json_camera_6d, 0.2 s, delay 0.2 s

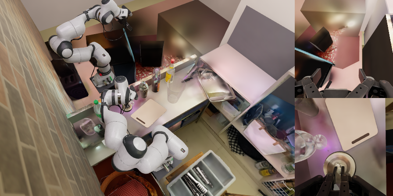R -170 65 1337, 1 53 85, 41 77 -48, 13. L -163 -636 1495, 39 18 90, 59 70 -40, 90. Camera 1368, 0 -52 -86
{"right": {"position": [-0.170, 0.065, 1.337], "rotation": [0.910, -0.355, 0.212, 0.414, 0.772, -0.483], "gripper": 0.013}, "left": {"position": [-0.163, -0.636, 1.495], "rotation": [0.706, -0.688, -0.170, 0.590, 0.704, -0.397], "gripper": 0.090}}

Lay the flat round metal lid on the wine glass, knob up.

{"right": {"position": [-0.217, -0.007, 1.317], "rotation": [0.792, -0.510, 0.335, 0.610, 0.678, -0.410], "gripper": 0.000}, "left": {"position": [-0.163, -0.636, 1.495], "rotation": [0.706, -0.688, -0.170, 0.590, 0.704, -0.397], "gripper": 0.090}}
